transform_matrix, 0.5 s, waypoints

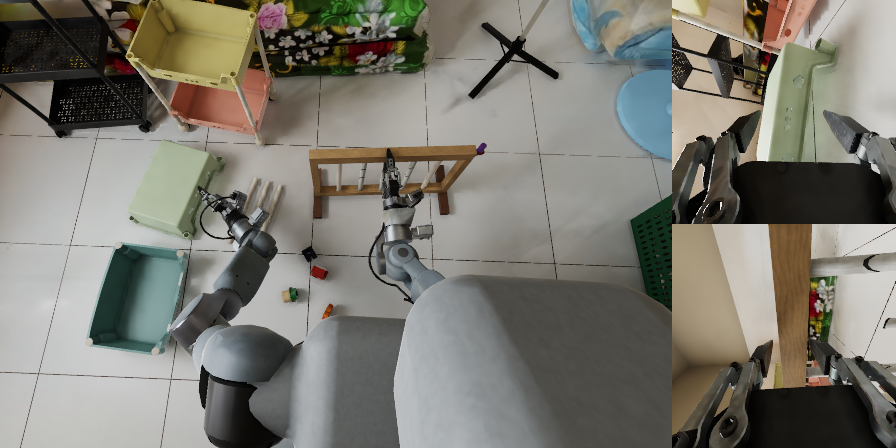R 536 -2 292, 99 14 1, 0 0 -100, 54. L 482 557 83, 65 72 -25, 6 -37 -93, 84. Camera 75 114 1201, 28 1 -96, 6 -100 0
right matrix: 0.141 0.005 0.990 0.536 -0.990 0.003 0.141 -0.002 -0.003 -1.000 0.005 0.292; gripper: 0.054
left matrix: 0.755 0.055 0.653 0.482 -0.593 -0.369 0.716 0.557 0.280 -0.928 -0.246 0.083; gripper: 0.084

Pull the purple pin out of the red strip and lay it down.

right matrix: 0.142 0.000 0.990 0.512 -0.990 -0.001 0.142 -0.007 0.001 -1.000 0.000 0.290
left matrix: 0.718 0.064 0.693 0.473 -0.629 -0.365 0.686 0.534 0.297 -0.929 -0.222 0.140; gripper: 0.080
